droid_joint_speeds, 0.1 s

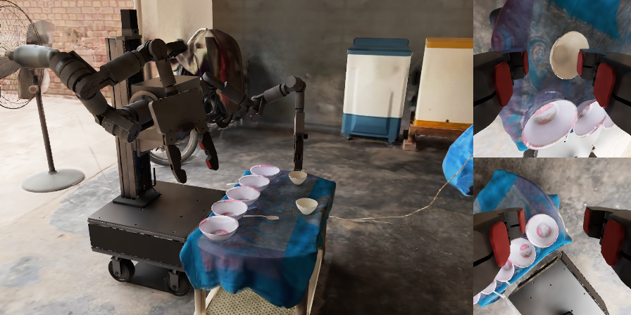R joints 65 42 -10 -111 -52 -103 -75, 341 -429 318, 30 -3 -95, -63 -75 -18, 106. L joints -141 -66 110 -74 -59 103 -34, 547 367 67, 11 -44 -89, 17 -88 45, 97. Camera 941 -1677 878, -32 88 -34, 94 34 0

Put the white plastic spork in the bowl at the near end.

[0.00, 0.00, 0.00, 0.00, 0.00, 0.00, 0.00, 0.00, -0.14, 0.02, -0.01, 0.01, -0.07, 0.12, -0.07, 0.00]
